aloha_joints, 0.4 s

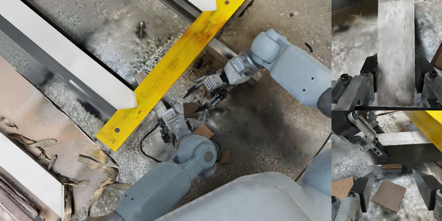R joints -49 52 -7 56 8 30 -68, 326 -167 81, -6 82 -57, 100 8 0, 54. L joints 50 -85 47 -75 -73 2 -70, 311 -83 35, 47 4 -88, 9 -100 0, 33. Camera 130 13 1331, 17 -8 -98, -44 -90 0
[0.872, -1.483, 0.815, -1.315, -1.267, 0.040, -1.225, 0.33, -0.857, 0.905, -0.125, 0.969, 0.138, 0.528, -1.193, 0.53]

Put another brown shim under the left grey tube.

[0.852, -1.482, 0.844, -1.301, -1.297, 0.015, -1.225, 0.00, -0.848, 0.892, -0.155, 0.973, 0.158, 0.527, -1.181, 0.53]
